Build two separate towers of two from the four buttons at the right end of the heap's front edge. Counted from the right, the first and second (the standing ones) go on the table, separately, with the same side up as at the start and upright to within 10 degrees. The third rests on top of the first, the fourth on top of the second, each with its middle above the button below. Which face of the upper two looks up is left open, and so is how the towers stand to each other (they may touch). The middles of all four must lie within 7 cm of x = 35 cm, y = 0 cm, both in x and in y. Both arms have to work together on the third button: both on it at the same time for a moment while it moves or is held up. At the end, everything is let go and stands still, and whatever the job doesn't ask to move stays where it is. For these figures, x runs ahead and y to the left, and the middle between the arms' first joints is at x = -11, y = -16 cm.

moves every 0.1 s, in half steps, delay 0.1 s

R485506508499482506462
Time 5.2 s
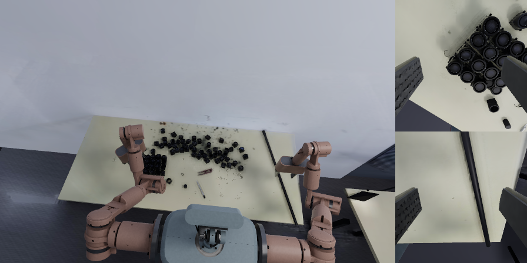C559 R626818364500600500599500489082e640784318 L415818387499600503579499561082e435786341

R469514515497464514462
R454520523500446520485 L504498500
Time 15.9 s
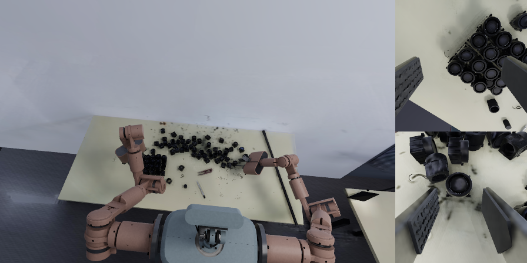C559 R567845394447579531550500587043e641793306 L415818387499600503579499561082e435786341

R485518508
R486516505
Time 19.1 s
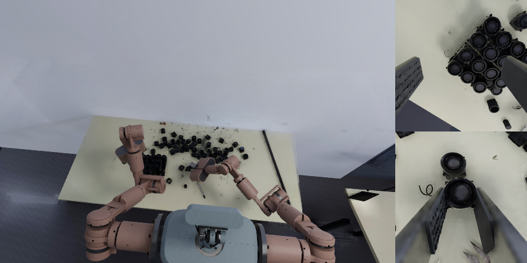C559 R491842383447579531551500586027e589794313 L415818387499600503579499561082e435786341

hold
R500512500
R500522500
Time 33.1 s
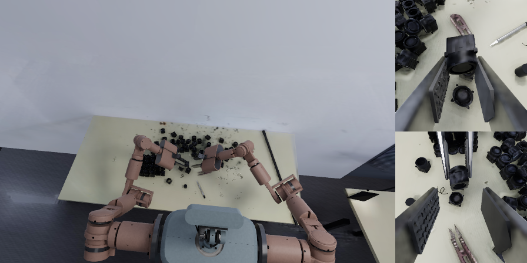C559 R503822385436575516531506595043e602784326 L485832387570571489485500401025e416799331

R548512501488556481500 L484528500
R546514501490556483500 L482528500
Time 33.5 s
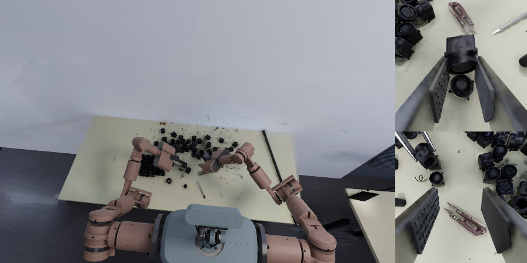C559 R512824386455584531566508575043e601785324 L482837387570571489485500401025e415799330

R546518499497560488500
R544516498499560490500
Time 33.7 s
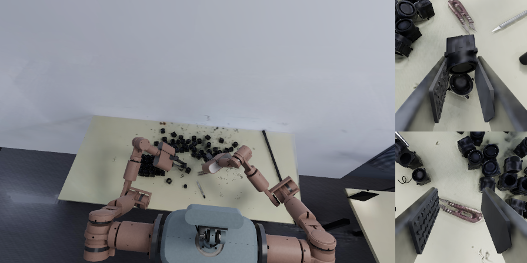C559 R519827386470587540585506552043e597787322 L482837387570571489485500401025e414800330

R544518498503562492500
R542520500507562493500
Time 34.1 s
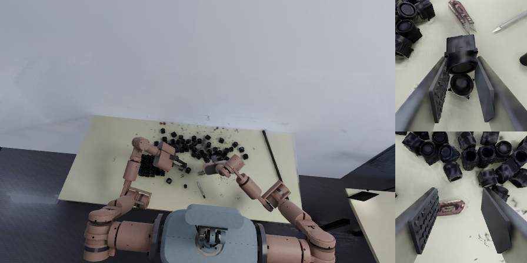C559 R528831386495586551600501507043e589790317 L482837387570571489485500401025e414800330

R538524498510540497500
R542532498508524497500
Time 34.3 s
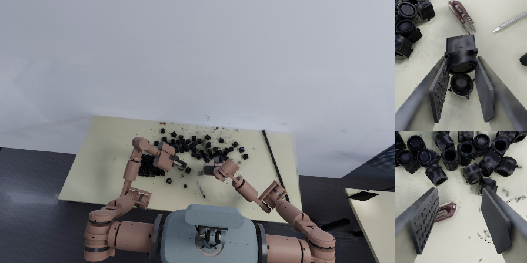C559 R531833386504584555600501491043e587791315 L482837387570571489485500401025e414800330

R546540498506520497500
R544542498504518500500 Le490498501
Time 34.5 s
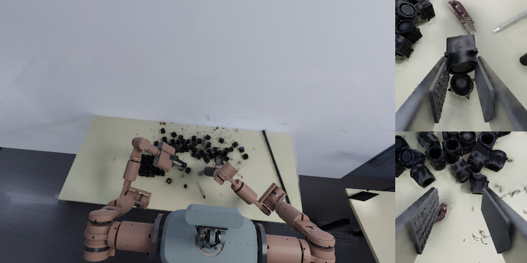C559 R535836386508583556599500485043e587793313 L482837387570571489485500401025e414799330

R524524498502510500500 Le490498501
R508508497e508498503
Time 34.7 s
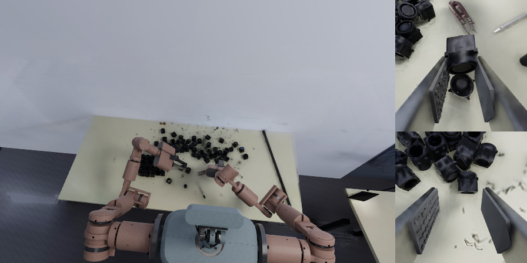C559 R540840385512582556598500479043e589795312 L482837387570571489485500401025e413799330

Re507496507
hold
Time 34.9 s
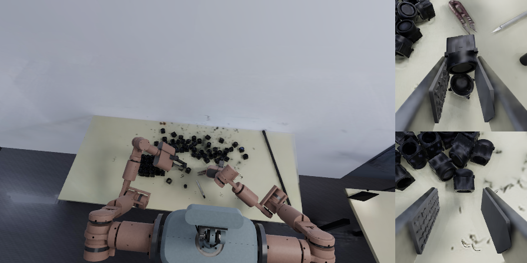C559 R539840385512582556598500479043e590795312 L482837387570571489485500401025e413799330

hold
hold
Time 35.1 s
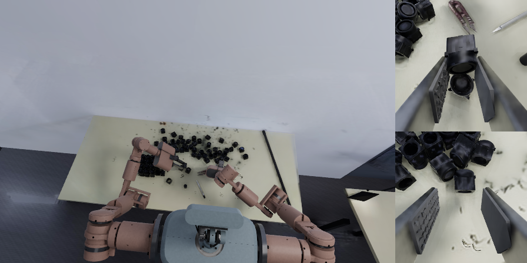C559 R539840385512582556598500479043e590795312 L482837387570571489485500401025e412799330

R505512506 L486506501
R509522513 L472512505
R509522513 L472516505
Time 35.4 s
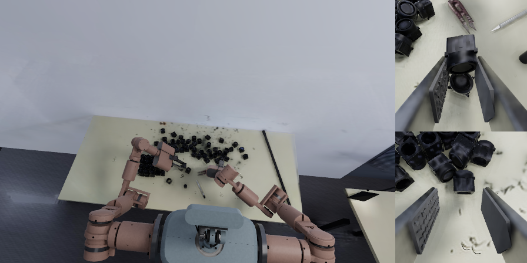C559 R540842387512582557598500479043e590795312 L479838387570571489485500401025e411799330

R507520511 L478520504
R505518512 L488520501
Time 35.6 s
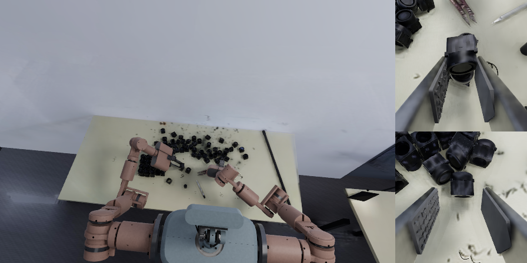C559 R541843388512582557598500479043e591795312 L478839388570571489485500401025e410799330

R503516510e513496509 L496518500
R503514508e511494509 L500512500
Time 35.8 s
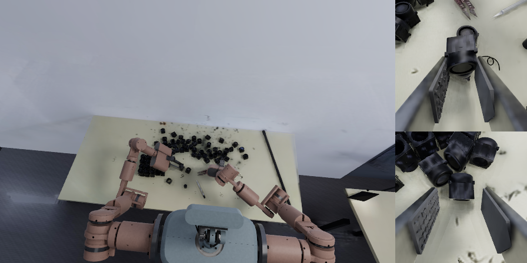C559 R541846389512582556598500478043e592795312 L477842388570571489485500401025e409800329

R503510510 L500508500
R503506506500498500475 L500504500500500500519
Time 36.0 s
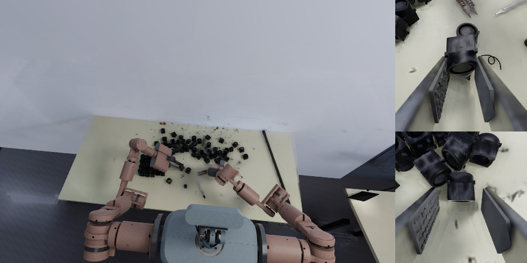C559 R542847390512582556598500479043e593795313 L477843388570571489485500401025e409800329

R500504504500498500475 L500504500500500500519
R500502502500500500491 L500502500500500500508
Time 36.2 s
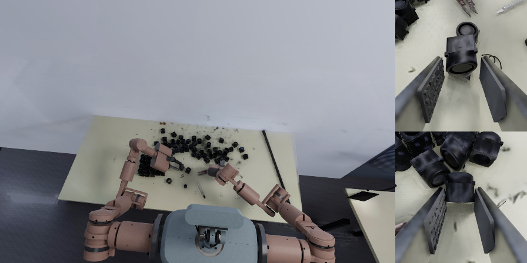C559 R542848390512582556598500479025e593795313 L477843388570571489485500401043e409800329

R500500500500500500494
R500500500500500500494
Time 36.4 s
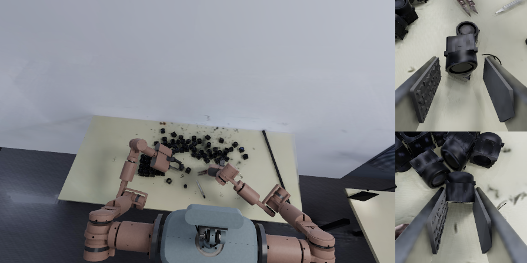C559 R542848390512582556598500479025e593795313 L477843388570571489485500401043e409800329

R500500500500500500494
R499476492500500500504 L484486502
R496452482 L470472505
R484444477500498500500 L462464506
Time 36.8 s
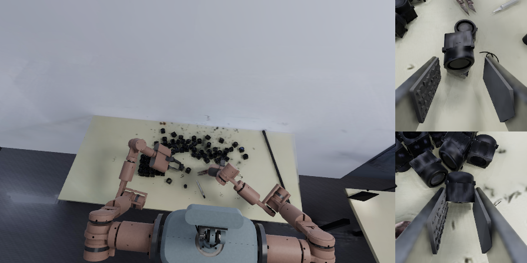C559 R542845389512582556598500479025e593794313 L475842388570571489485499401043e408800329

R473446474500496500500 L459458508
R457460476494470501500 L459458508
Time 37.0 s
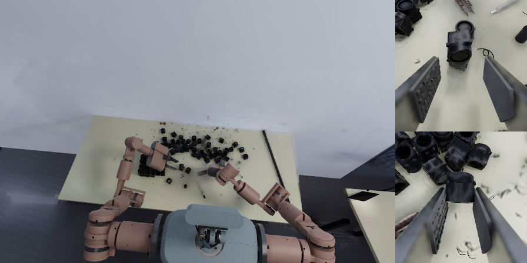C559 R541839387512582556598499480025e592793314 L471838388570571489485499401043e406798330

R448476477488444499500 L459458508
R442488478490438501500 L463460508
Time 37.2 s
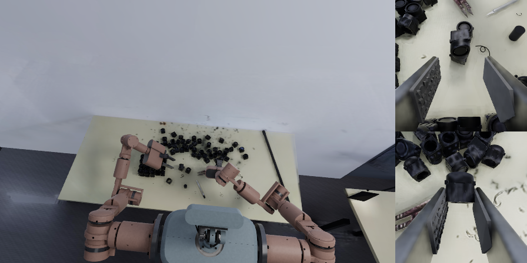C559 R533835383500585553600498502025e593792317 L465832389570571489485499401043e403796332

R434498478492436501500 L465464507
R429500477498434502500e539482524 L480480504
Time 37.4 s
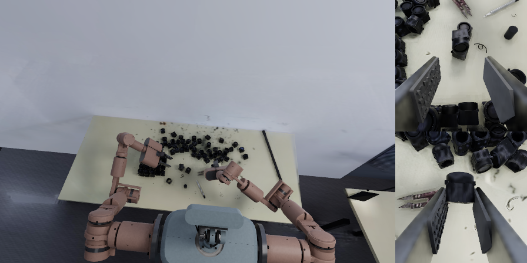C559 R528835381490586550598499521025e596791318 L463829390570571489485499401043e401795333

R427498477500434504500e539480524 L494494503
R429500477503436506500
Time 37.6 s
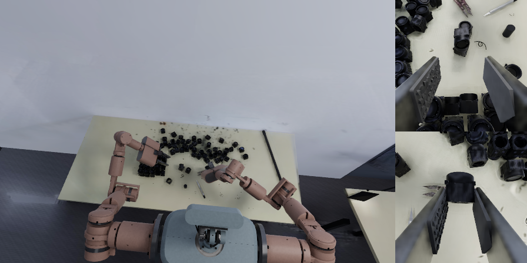C559 R517834378474586544586500551025e601789321 L460828390570571490485500401043e400794334

R430500479507438507500
R444502481507450507500
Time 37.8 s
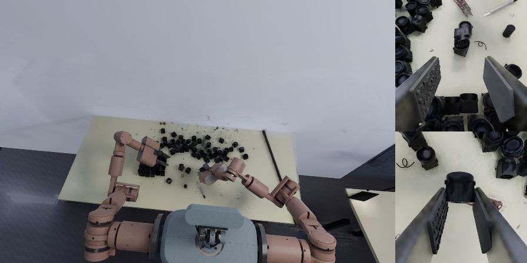C559 R509834375461584539571500571025e604787322 L460828390570571490485500401043e400794334

R456500486507462505500
R477500492504480504500
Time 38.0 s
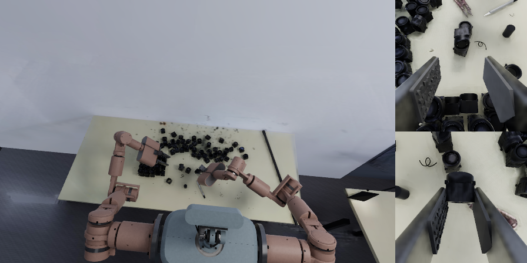C559 R505834374454582534559499581025e606787323 L460828390570571490485500401043e400794334

R496500498
hold
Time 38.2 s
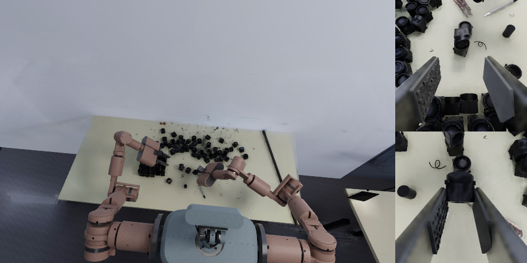C559 R504834373453581534558499582025e606787323 L460828390570571489485500401043e400794334

hold
hold
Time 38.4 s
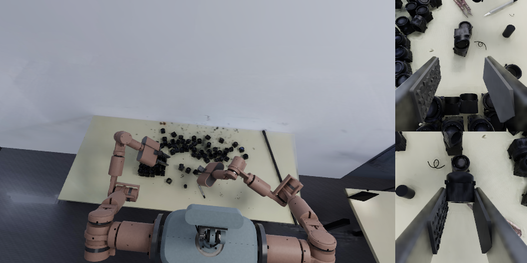C559 R504834374453582534558499582025e606787323 L460828390570571489485500401043e400794334

hold
R481502514
R465504528
R453506531
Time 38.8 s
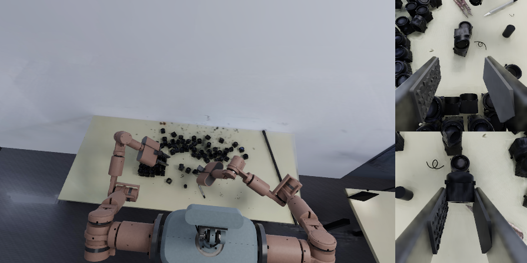C559 R502835375453582533558500582025e604786324 L460828390570571489485500401044e400794334

R449506533
R462510524
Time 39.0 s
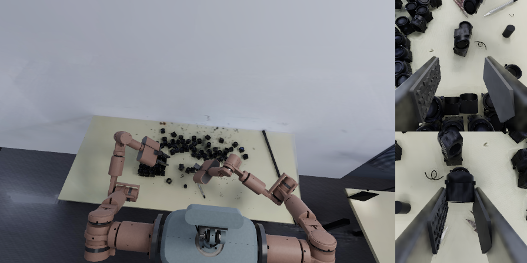C559 R496837379453582533558500582025e598784324 L460828390570571489485500401044e400794334

R477514514
R488516505
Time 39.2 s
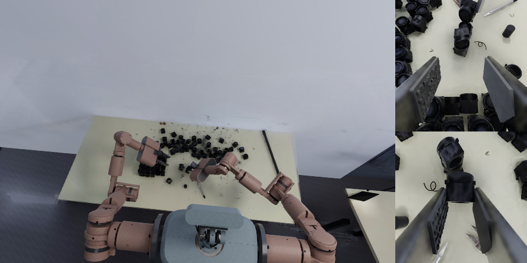C559 R494838381453582534558499582025e595784325 L460828390570571489485500401044e400794334

R496516500
R500512498
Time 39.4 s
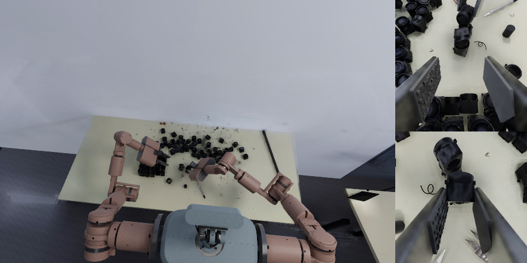C559 R493839382453582534558499582025e595784324 L460828390570571489485500401044e400794334

R500508500
R500506500500500498519
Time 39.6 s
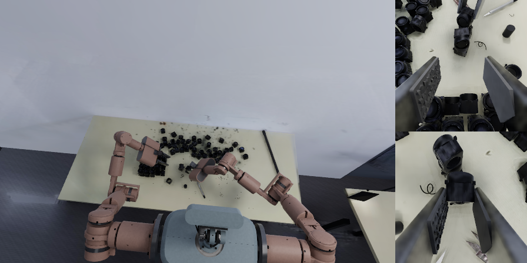C559 R493840382453581534558500582025e594784324 L460828390570571489485500401044e400794334

R500504500500500500519
R498500500500500500508
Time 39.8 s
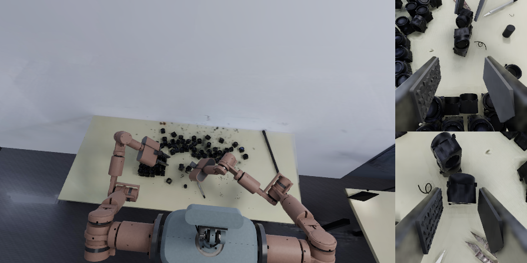C559 R493840382453582534558499581039e594784324 L460828390570571489485500401044e400794334

hold
hold
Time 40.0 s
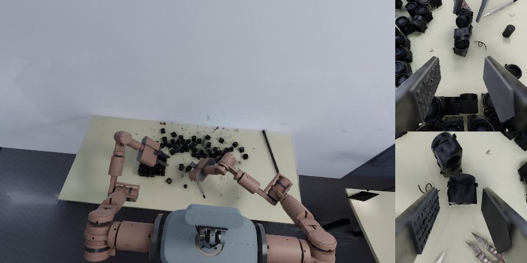C559 R493840382453582534558500581043e594784324 L460828390570571489485500401044e400794334

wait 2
R513478491
R526454481
R534440477
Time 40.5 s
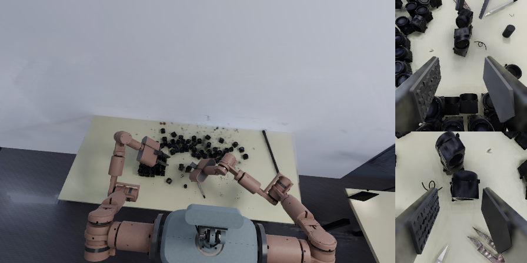C559 R495836379453582534558499582043e597784325 L460828390570571489485500401044e400794334

R540438476
R536440478
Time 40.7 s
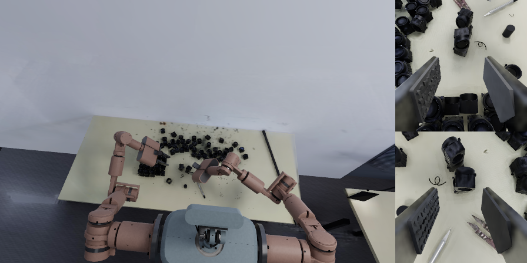C559 R498831377454582533558499582043e599783326 L460828390570571489485500401044e400794334

R532444481
R519468490
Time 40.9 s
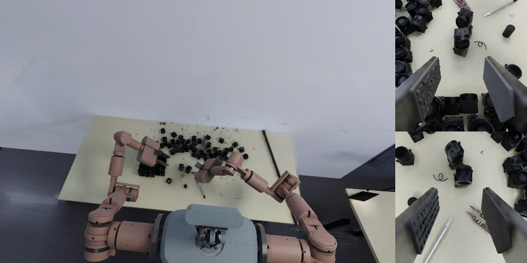C559 R502824374454582533558499582043e603782327 L460828390570571489485500401044e400794334

R506492499
hold
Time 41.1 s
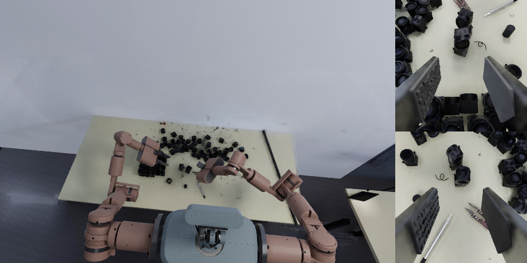C559 R503822374453582534557499582043e604781328 L460828390570571489485500401044e400794334

hold
hold
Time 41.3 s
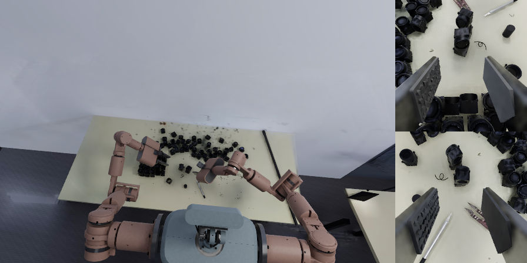C559 R503822374453582534557499582043e604781328 L460828390570571489485500401044e400794334

hold
hold
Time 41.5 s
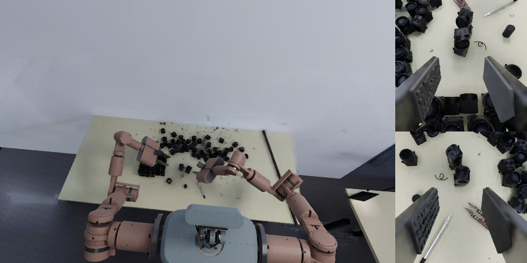C559 R503822374453582534557499582043e604781328 L460828390570571489485500401044e400794334

hold
hold
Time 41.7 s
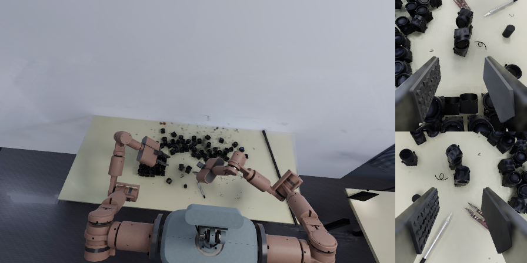C559 R503822374453582534557499582043e604781328 L460828390570571489485500401044e400794334

hold
hold
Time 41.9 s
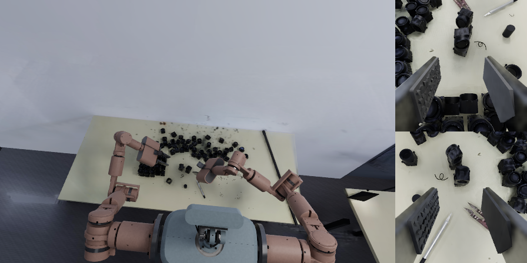C559 R503822374453582534557499582043e604781328 L460828390570571489485500401044e400794334

hold
hold
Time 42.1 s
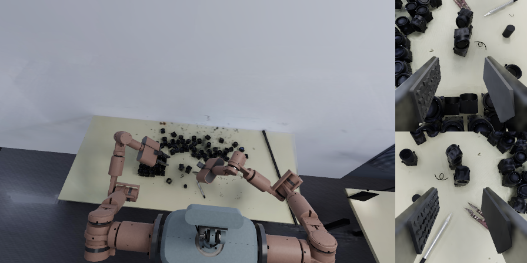C559 R503822374453582534557499582043e604781328 L460828390570571489485500401044e400794334

hold
hold
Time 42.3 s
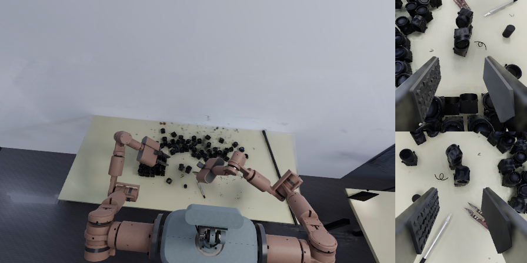C559 R503822374453582534557499582043e604781328 L460828390570571489485500401044e400794334

done
